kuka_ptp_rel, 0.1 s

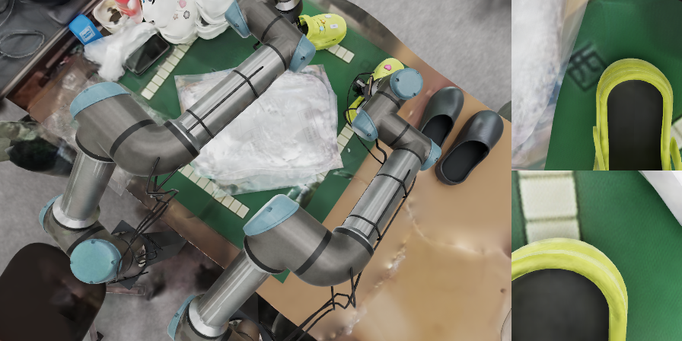R joints 86 -36 53 -117 -79 2, 875 -106 63, 19 18 -97, 7 98 20, 40. L joints 80 -43 46 -108 -94 27, 873 190 203, 24 -11 -96, 60 80 6, 87. Camera 325 -60 1138, 13 9 -99, 58 -81 0

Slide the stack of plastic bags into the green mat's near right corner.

R: PTP_REL {A1 -0.23, A2 -1.39, A3 -0.99, A4 2.50, A5 0.03, A6 -0.22}
R: GRIP(0.1)
L: GRIP(87.2)
